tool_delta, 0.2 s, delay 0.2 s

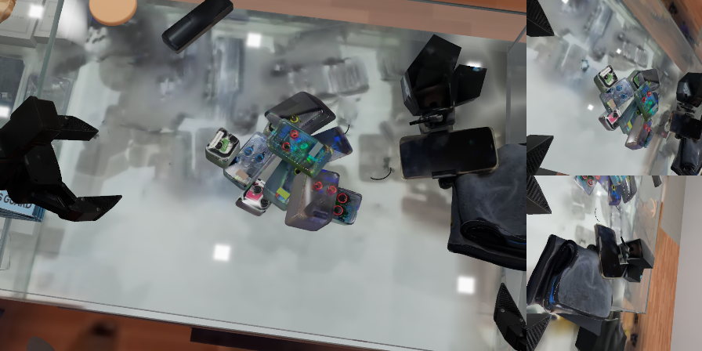R 370 901 158, -10 60 80, 99 0 13, 103. L -219 915 320, 62 74 26, 38 0 -92, 103. Camera 1061, 0 95 32, 100 0 0

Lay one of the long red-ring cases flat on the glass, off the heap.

R538455537524502481500 L500500500500500500500
